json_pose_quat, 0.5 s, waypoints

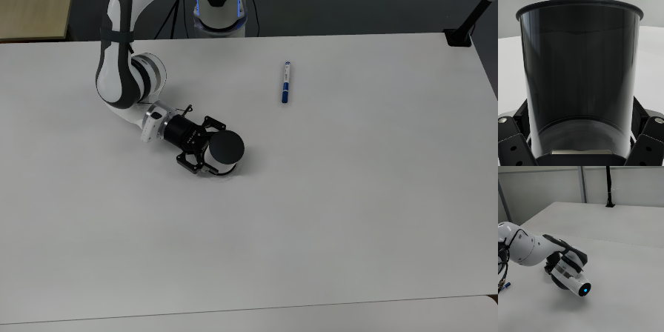R 671 71 53, 46 88 -11, 88 -47 -4, 82. Camera 1064 118 858, -42 1 -91, -3 100 2
{"arm": {"position": [0.671, 0.071, 0.053], "rotation": [0.354, -0.646, -0.374, -0.563], "gripper": 0.082}}

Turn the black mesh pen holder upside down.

{"arm": {"position": [0.681, 0.069, 0.051], "rotation": [0.342, -0.635, -0.374, -0.583], "gripper": 0.043}}
